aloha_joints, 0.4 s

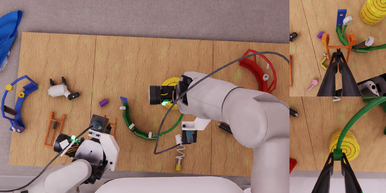R joints -108 -9 140 13 -9 34 -28, 285 -69 133, -2 -1 -100, 4 100 -1, 11. L joints -17 49 -50 -37 -40 41 48, 232 108 133, 61 -26 -75, -34 -94 6, 4. Camera 141 26 1058, 18 0 -98, -3 -100 0
[-0.299, 0.848, -0.872, -0.652, -0.692, 0.722, 0.841, 0.10, -1.889, -0.163, 2.452, 0.221, -0.159, 0.595, -0.481, 0.27]

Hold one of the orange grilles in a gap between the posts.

[-0.135, 0.774, -0.855, -0.649, -0.536, 0.660, 0.660, 0.00, -1.889, -0.163, 2.452, 0.221, -0.159, 0.595, -0.481, 0.00]
